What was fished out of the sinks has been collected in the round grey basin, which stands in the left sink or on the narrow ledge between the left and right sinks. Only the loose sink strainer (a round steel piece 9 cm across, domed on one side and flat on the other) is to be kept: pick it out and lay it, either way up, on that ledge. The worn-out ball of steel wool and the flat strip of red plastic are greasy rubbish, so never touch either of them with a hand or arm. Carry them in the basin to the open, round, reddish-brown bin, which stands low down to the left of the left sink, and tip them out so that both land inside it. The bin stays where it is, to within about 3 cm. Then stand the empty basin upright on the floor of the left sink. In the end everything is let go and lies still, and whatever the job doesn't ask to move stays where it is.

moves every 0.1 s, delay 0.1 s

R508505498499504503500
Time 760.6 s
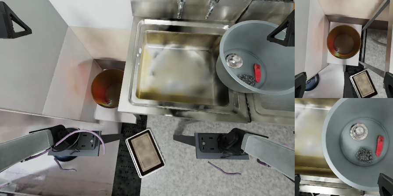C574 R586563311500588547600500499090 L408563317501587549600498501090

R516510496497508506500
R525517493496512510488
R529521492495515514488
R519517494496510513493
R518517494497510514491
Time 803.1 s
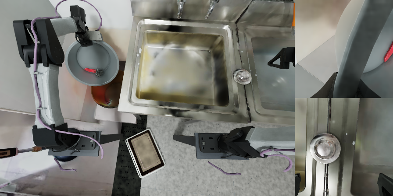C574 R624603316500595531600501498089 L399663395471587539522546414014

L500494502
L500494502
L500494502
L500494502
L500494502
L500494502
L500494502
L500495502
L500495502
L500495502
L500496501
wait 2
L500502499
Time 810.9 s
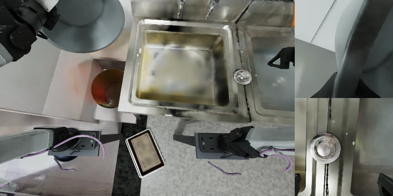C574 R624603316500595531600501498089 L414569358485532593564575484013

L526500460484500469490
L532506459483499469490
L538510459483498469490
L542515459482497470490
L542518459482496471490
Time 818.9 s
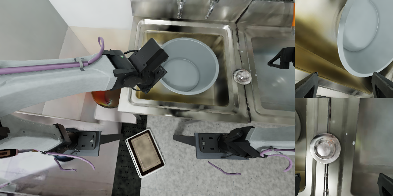C574 R624603316500595531600501498089 L505617308536588532567452556062

L501495500
L501496500
L501497500
L501498500
hold
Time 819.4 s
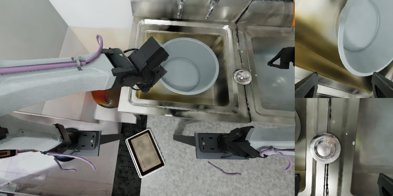C574 R624603316500595531600501498089 L505616308537587532567451556062

hold
hold
hold
hold
hold
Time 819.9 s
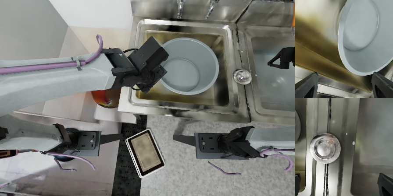C574 R624603316500595531600501498089 L506616308537587531567451556062

hold
hold
hold
hold
hold
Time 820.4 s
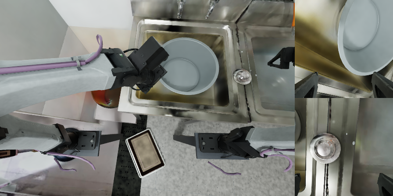C574 R624603316500595531600501498089 L506616308537587531567451556062

hold
hold
hold
hold
hold
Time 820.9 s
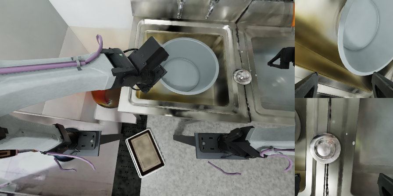C574 R624603316500595531600501498089 L506616308537587531567451556062

done
